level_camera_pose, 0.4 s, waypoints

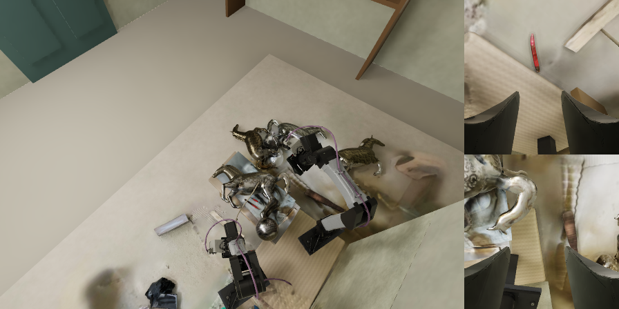R 325 1050 521, -25 90 36, 72 -7 69, 60. L 24 1320 187, -14 99 5, -7 -6 100, 45. Camera 1257, 0 87 49, 100 0 0
R581763380475590536572493569060 L506830297486599505493494600045

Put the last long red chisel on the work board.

R581763380475590536573493569060 L516859296490599503487496599047
